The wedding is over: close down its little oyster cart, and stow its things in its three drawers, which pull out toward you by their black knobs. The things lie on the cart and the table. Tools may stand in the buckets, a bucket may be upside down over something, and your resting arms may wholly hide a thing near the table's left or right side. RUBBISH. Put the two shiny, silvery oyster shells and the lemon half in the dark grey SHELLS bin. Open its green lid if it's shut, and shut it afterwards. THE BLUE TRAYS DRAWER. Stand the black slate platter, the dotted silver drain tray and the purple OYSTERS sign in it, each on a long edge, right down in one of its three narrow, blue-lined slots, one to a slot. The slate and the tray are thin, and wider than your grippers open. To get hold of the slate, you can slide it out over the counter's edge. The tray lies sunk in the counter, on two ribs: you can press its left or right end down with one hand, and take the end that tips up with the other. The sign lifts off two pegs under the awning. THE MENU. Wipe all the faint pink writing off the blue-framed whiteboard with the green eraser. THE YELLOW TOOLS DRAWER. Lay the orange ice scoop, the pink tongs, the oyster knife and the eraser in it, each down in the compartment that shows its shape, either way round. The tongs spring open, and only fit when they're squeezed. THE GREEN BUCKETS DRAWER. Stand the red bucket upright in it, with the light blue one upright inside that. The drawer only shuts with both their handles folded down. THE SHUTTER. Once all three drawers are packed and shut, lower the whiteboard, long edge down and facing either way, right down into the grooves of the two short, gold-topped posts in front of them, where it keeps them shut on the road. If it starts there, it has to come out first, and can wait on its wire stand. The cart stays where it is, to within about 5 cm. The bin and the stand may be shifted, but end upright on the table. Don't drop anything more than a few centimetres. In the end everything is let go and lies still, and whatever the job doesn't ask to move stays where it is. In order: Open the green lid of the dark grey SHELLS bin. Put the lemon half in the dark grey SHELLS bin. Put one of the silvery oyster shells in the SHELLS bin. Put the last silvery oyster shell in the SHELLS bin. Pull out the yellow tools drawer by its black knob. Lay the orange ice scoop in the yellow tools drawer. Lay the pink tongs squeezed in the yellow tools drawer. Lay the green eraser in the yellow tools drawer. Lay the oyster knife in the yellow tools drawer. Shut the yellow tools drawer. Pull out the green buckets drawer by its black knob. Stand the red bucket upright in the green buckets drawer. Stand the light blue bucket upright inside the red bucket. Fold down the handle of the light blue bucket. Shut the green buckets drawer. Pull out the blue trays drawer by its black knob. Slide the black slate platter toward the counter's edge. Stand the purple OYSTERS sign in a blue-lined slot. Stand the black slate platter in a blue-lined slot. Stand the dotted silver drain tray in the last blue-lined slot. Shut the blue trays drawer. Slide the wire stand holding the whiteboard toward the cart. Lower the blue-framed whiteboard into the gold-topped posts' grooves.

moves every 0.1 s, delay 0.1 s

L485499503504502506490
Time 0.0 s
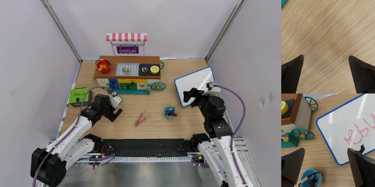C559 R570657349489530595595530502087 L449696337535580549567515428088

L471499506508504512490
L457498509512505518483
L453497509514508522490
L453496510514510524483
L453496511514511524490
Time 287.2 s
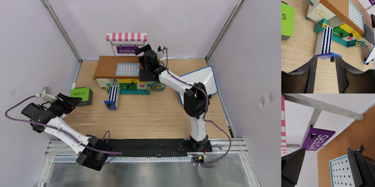C559 R492645420472519594535593492086 L410652337525530592575433502034

R479504506505500523500
R481517507502500517500
R483522507501500512500
R483522506501500510500
R483521506501499510500
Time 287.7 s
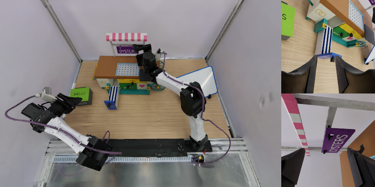C559 R487640422472503596507600499086 L410652337525530592575433502034

R483519506501499509500
R484517506501499508500
R487514504501499506500
R488510502501498504500
R489506501501498502500
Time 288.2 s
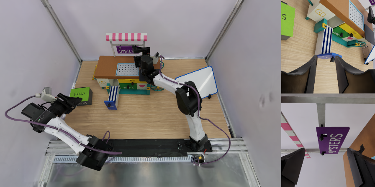C559 R485643423473500596499600499086 L410652337525530592575433502034

R490506501
R490507501
R490508501
R490508501
R492507501
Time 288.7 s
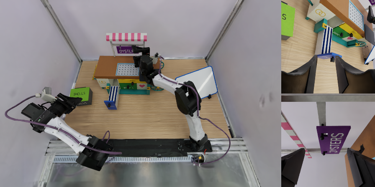C559 R484644424473499596497600500086 L410652337525530592575433502034

R495503500
R498498500
R500496500
R500496500
hold
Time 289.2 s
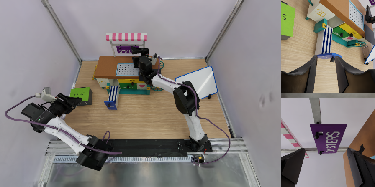C559 R483645424472499596497600500086 L410652337525530592575433502034

hold
hold
hold
R499501509
R497502516
R496505519500500499500
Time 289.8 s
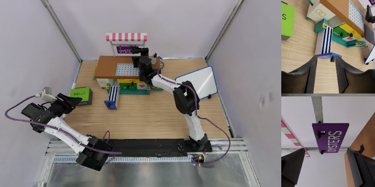C559 R482643424472498596496600501086 L410652337525530592575433502034

R495515518498499497500
R498522517496500496500
R500521517496500496500
R501518515497500496500
R501515512497500497500
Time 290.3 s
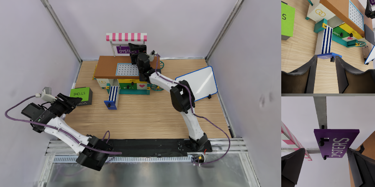C559 R479642430470495595495600504086 L410652337525530592575433502034

R501515511497500497500
R501515512497501497500
R501516513496501497500
R502516511496501497500
R504517508496501496500
